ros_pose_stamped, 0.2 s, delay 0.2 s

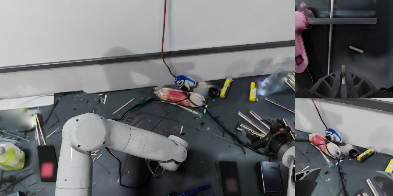R 363 -404 269, 77 30 -57, 40 -92 5, 79. L 257 -85 62, 1 1 -100, -50 -86 -1, 3. Camera 61 19 1187, 42 -3 -91, -3 -100 2
right_pose: {position: {x: 0.3625, y: -0.4037, z: 0.2689}, orientation: {x: -0.865, y: -0.192, z: -0.458, w: 0.072}}
right_gripper: {position: 0.0788}
left_pose: {position: {x: 0.2565, y: -0.0849, z: 0.0618}, orientation: {x: -0.965, y: 0.261, z: -0.002, w: 0.006}}
left_gripper: {position: 0.0025}

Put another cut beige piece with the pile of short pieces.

left_pose: {position: {x: 0.2556, y: -0.0812, z: 0.0631}, orientation: {x: -0.963, y: 0.270, z: 0.003, w: 0.000}}
left_gripper: {position: 0.0000}
